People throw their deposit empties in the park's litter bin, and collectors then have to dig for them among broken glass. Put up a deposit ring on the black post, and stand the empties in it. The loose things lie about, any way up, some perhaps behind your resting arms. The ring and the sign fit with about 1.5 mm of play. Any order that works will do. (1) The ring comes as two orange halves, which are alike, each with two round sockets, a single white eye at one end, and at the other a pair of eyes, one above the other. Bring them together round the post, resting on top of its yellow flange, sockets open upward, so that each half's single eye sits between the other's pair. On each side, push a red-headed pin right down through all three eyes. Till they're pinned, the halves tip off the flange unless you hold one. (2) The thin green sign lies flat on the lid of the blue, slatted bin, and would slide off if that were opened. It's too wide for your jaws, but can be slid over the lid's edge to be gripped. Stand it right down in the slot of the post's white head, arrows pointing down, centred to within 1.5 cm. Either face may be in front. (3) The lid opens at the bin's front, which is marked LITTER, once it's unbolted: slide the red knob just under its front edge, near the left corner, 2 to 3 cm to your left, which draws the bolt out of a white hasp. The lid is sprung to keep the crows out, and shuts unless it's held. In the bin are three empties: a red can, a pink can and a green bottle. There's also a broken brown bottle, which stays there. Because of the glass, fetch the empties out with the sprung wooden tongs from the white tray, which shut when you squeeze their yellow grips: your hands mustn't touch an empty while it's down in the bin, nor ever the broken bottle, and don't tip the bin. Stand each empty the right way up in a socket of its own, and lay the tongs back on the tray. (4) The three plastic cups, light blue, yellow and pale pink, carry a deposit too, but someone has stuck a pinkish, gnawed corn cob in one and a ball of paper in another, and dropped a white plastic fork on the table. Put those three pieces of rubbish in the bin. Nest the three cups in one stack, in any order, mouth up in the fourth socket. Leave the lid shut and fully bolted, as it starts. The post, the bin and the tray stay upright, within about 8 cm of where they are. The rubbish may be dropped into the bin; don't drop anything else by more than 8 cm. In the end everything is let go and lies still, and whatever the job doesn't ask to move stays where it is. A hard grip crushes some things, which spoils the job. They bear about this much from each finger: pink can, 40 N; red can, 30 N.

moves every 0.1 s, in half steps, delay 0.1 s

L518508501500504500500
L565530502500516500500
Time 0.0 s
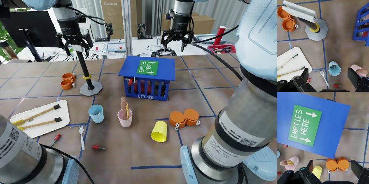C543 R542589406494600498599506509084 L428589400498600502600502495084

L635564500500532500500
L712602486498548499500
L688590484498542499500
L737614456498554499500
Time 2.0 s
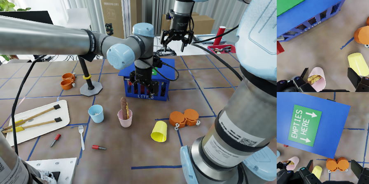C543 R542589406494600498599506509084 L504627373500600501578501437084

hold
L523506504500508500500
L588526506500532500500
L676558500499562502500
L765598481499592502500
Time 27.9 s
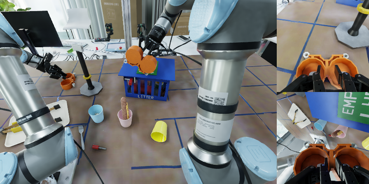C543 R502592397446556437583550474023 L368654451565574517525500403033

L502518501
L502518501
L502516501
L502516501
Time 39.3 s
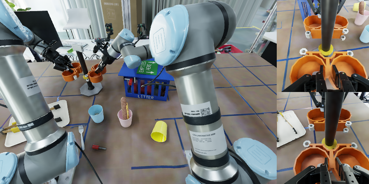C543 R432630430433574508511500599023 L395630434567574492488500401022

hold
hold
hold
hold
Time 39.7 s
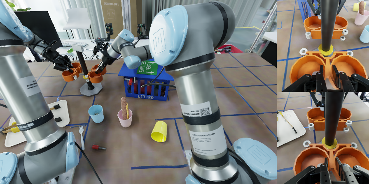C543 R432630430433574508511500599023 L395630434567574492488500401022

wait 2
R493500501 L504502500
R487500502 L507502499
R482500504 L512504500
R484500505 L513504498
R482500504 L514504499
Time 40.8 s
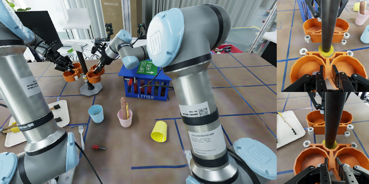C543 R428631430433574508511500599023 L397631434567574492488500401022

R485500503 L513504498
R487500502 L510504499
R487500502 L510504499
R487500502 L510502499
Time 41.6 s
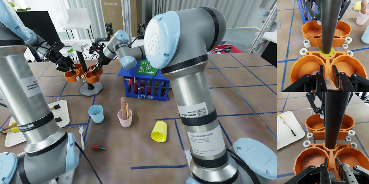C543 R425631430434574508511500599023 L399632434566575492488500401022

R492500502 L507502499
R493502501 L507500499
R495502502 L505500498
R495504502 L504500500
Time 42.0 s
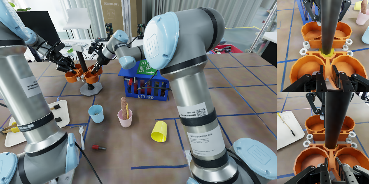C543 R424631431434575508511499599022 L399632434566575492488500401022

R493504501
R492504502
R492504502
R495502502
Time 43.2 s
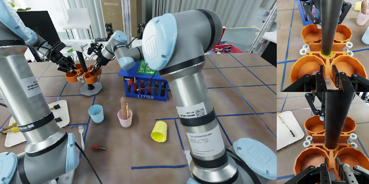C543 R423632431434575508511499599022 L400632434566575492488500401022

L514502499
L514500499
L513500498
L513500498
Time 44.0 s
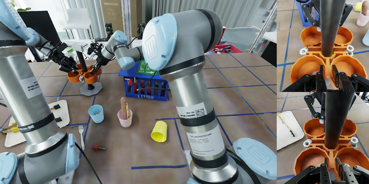C543 R423632431434575508511499599022 L403632433566575492488500401022

L507500499
L507500499
L510500499
L510500499
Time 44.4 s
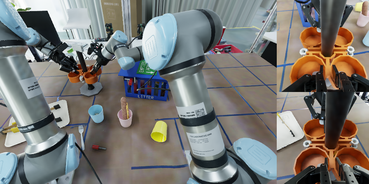C543 R423632431434575508511499599022 L404632433566575492488500401022

L510500499
L507500499
L507500499
L505500498
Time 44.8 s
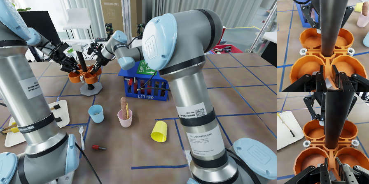C543 R423632431434575508511499599022 L405632433566575492488500401022

L504500500
hold
hold
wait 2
L500500500500498500514
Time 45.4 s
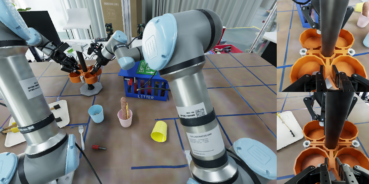C543 R423632431434575508511499599022 L405632433566575492488500401022

L500500500500498500511
L500500500500500500511
L500500500500500500511
L500500500500500500511
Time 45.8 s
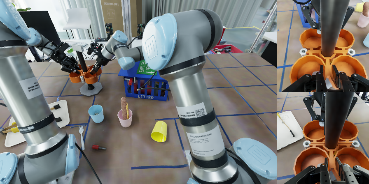C543 R423632431434575508511499599022 L405632433566575492489500401028

hold
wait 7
L488482500
L478462502
L453436490498508503500
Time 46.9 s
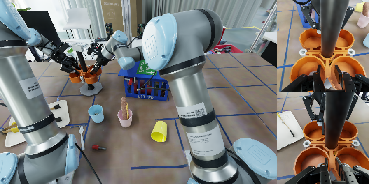C543 R423632431434575508511499599022 L405632433566575492489500401032

L429416479497516510500
L423418466495520513500
L422426459494524515500
L442446468496518511500
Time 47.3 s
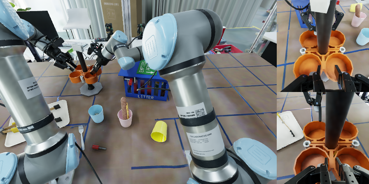C543 R423632431434575508511499599022 L399623431563577488484498401032

L460466478498514508500
L477480487500508504500
L488490493
L495494497
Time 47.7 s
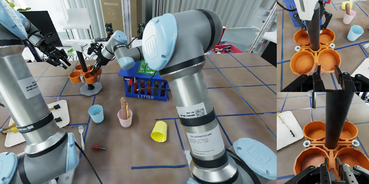C543 R423632431434575508511499599022 L393618428559579483477496403032

L496496500
hold
hold
hold
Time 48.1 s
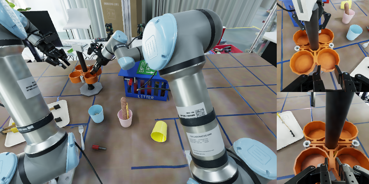C543 R423632431434575508511499599022 L392618427558579483477496403032

hold
L506502494
L516502479
L534502455497502501500
L555504423
L578508390498504503500
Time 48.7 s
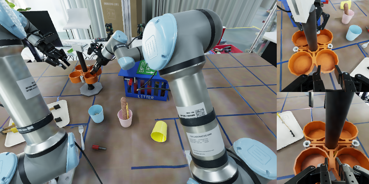C543 R423632431434575508511499599022 L393618426558579483477496403032

L596514357498506503500
L611524326497508505500
L624536299497510505500
L632550276499510506500
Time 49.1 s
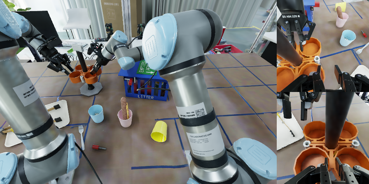C543 R423632431434575508511499599022 L404619410557580481474495403032

L604544322499508506500
L604556310499508506500
L604568302497508505500
L611582280497508505500
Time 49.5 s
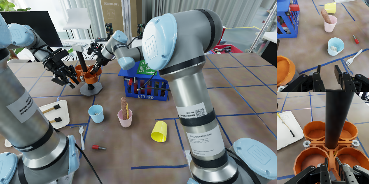C543 R423632431434575508511499599022 L418624386554581478471494405032

L587568324498506503500
L585576319498506503500
L581582323498506503500
L580590320500506504500
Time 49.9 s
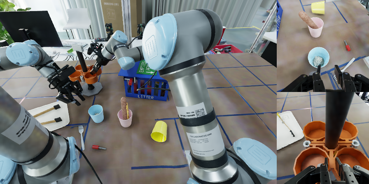C543 R423632431434575508511499599022 L428631365552582476469492405032

L573590328500506504500
L562582352500506504500
L545564387
L529544427
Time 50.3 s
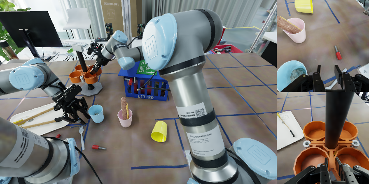C543 R423632431434575508511499599022 L438643343550583475466492406032

L517526457
L508514477
L504508489
L504504493
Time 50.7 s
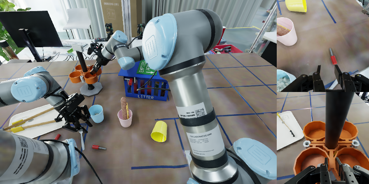C543 R423632431434575508511499599022 L441646336549583474465491407032

L502502497
hold
hold
L505518487498508503500
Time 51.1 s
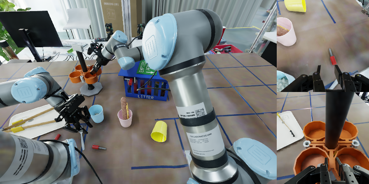C543 R423632431434575508511499599022 L441647336549583474465491407032

L516552459497522514500
L525584431494536524500
L527590423494540527500
L519572437495532520500
L512548458498522515500
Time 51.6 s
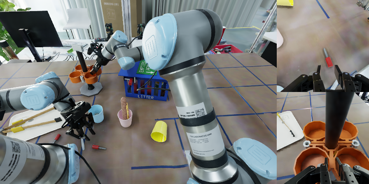C543 R423632431434575508511499599022 L443655329539586467455486412032

L505526478500512509500
L501512489500506504500
L500506496
hold
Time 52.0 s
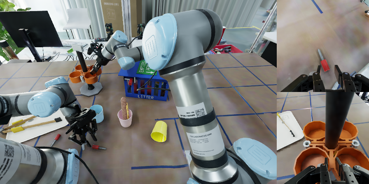C543 R423632431434575508511499599022 L444659325532588464450484415032

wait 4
L502502501
L502506501500496500500
L502510501
L502512501
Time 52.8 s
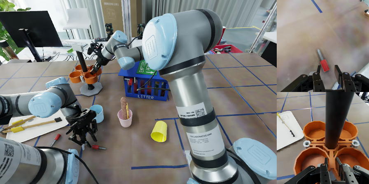C543 R423632431434575508511499599022 L445660325532588464450483415033

L500514500
L500512500500496500500
L500512500
L502512501
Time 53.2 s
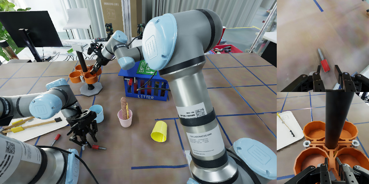C543 R423632431434575508511499599022 L445661325532588464451483414033

L502510501
L502510501
L502508501
L501508498
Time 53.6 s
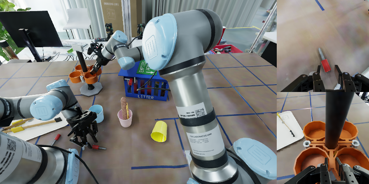C543 R423632431434575508511499599022 L445662325533588465452483414033

L501508498
L501508498
L501508498
L502508501
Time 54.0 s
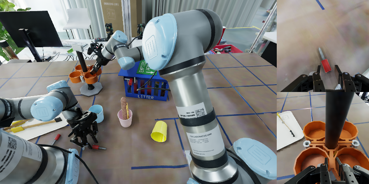C543 R423632431434575508511499599022 L445663325533588465452483414033

L502508501
L502508501
L503508499
L501506498
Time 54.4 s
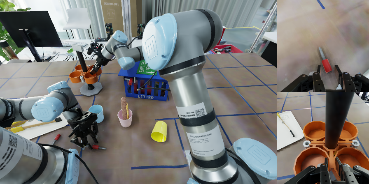C543 R423632431434575508511499599022 L445664325533588465452483414033

hold
L501502498501498498468
L500500500501498498468
L500500500501498498468
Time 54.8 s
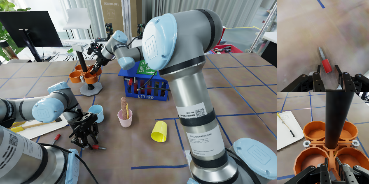C543 R423632431434575508511499599022 L445665325533588465452483414033

hold
L500500500500500500477
L500500500500500500484
L500500500500500500484
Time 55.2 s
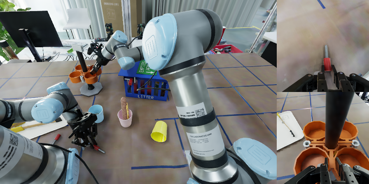C543 R423632431434575508511499599022 L445665325534587465452484413016

L500500500500500500484
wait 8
L497478505502502501490
L493456512503504502490
L486438533514514503490
L479428555525522505490
L474424570537530504490
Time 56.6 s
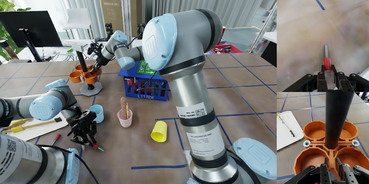C543 R423632431434575508511499599022 L444661326532588466451485414016

L472424583543536506490
L471426589549540507490
L469426593551540508490
L469426597551542508490
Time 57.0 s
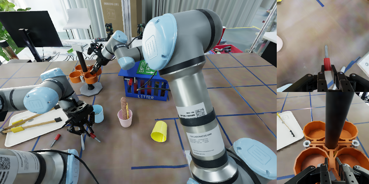C543 R423632431434575508511499599022 L441652336527594478440498420016

L469426597551542508490
L469426597551542508490
L469426597552542509490
L469426597552542509490
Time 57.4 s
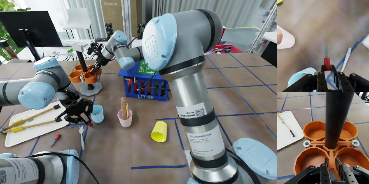C543 R423632431434575508511499599022 L437644347521597494426512433016

L468426599552542509490
L468426599552542509490
L467426596551542508490
L469424597551542508490
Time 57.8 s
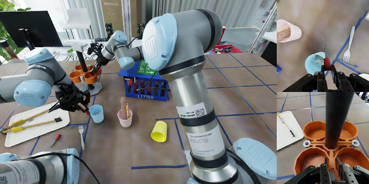C543 R423632431434575508511499599022 L433635359519598512416522451016

L469424597551542508490
L469424597552542509490
L469424597552540509490
L469424597552540509490
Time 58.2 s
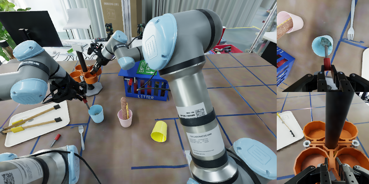C543 R423632431434575508511499599022 L430627370519594529408528472016

L469424597552540509490
L469422597552542509490
L469424597552542509490
L469424597551542508490
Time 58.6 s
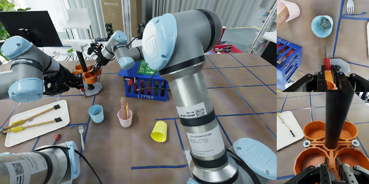C543 R423632431434575508511499599022 L426618382523586545404528494016

L470424595551542508490
L470426595551542508490
L468426594552542509490
L471444585545536509490
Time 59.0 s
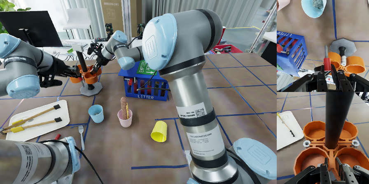C543 R423632431434575508511499599022 L423609394530576558405524517016

L473460572538530510490
L475476562532524509490
L477486554527520508490
L482492545523516508490
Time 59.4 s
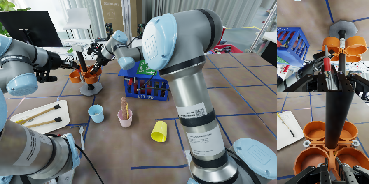C543 R423632431434575508511499599022 L420603403535567566407516533016

L482502540518512508490
L485508535517510507490
L484512532514510508490
L486516529514508508490
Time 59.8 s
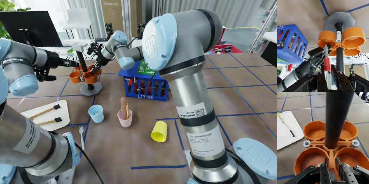C543 R423632431434575508511499599022 L417603408537562569409510540016

L487518527512508507490
L489516524512506507490
L488516521510506506490
L489514519508504507490
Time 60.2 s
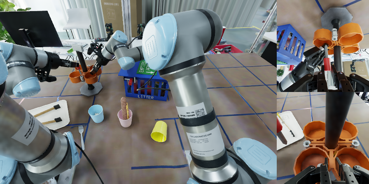C543 R423632431434575508511499599022 L416605411538559571410505543016

L490512517508504507490
L492510514506504506490
L493510512505504503490
L494510510505504503490
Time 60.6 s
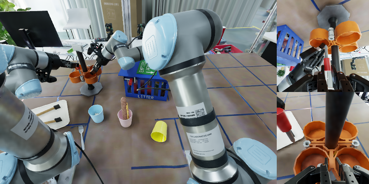C543 R423632431434575508511499599022 L415606413537558572411501545016

L495510509
L495510509
L495510509503502502490
L496508507
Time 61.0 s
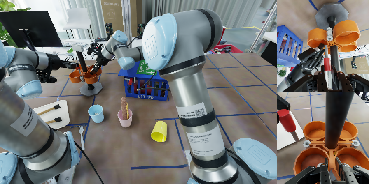C543 R423632431434575508511499599022 L414607414538557573411500546016

L496508507
L496508507503502504490
L496508507
L497506505
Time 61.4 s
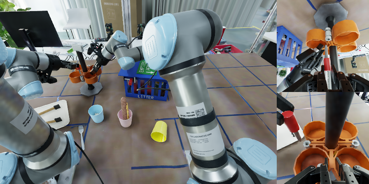C543 R423632431434575508511499599022 L414608415538557573412498547016

L497506505503500502490
L497506505
L499506506503502502490
L499508506
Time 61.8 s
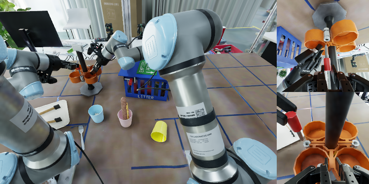C543 R423632431434575508511499599022 L413609416537556574412497547016

L499506506
L497506505503502502490
L497504505
L498502503
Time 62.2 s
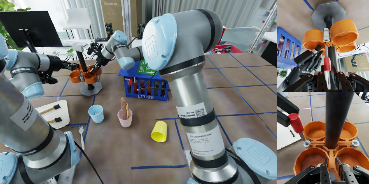C543 R423632431434575508511499599022 L413610417538556574412496548016

L499502502
hold
hold
hold
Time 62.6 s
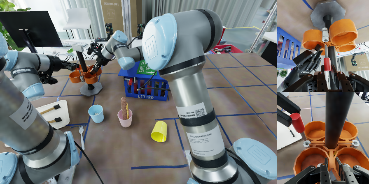C543 R423632431434575508511499599022 L413610417538555575412495548016

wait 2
L498506499499498497490
L498512499500498496490
L498516499501496494490
L498520499501496494490
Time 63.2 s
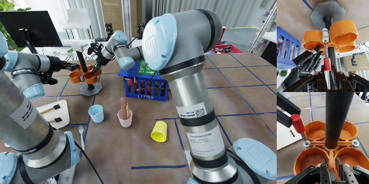C543 R423632431434575508511499599022 L413610417538555575412495548016

L498522499
L498522499
L498524499
L500524500
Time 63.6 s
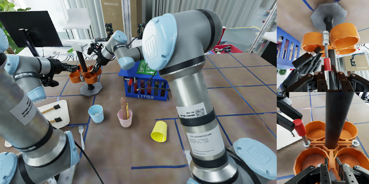C543 R423632431434575508511499599022 L412613417538554576411497546016

L500524500
L500524500
L500520500
L500518500
